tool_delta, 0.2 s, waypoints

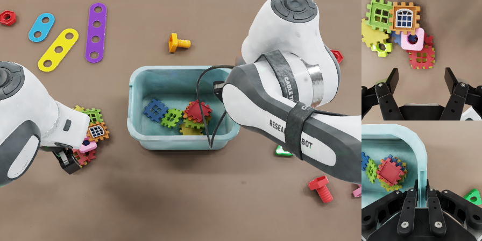R 130 756 350, -12 99 -1, 99 12 0, 14. L -255 777 242, -2 100 1, 52 2 -85, 77. Camera 856, 1 93 38, 100 -1 0

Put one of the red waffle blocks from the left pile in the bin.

R500500500500500500486 L503499528501500498501
